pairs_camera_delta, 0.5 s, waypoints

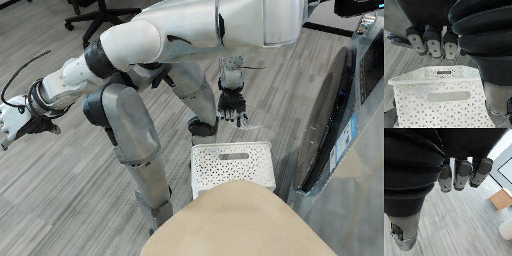R -341 11 602, -5 29 96, 92 -36 15, 86, tips -17 -67 134, -18 -176 117, 3 -97 80, 17 -99 74, 32 -101 70. L 143 -7 860, 20 98 -7, -1 8 100, 84, tips -24 56 134, -20 165 126, 4 95 83, 18 96 79, 32 99 76. Camera 1094, 0 -67 -74

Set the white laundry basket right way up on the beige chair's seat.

L: position x=+3 y=+11 z=-13 rotation rx=-0.8 ry=+1.3 rz=-1.3
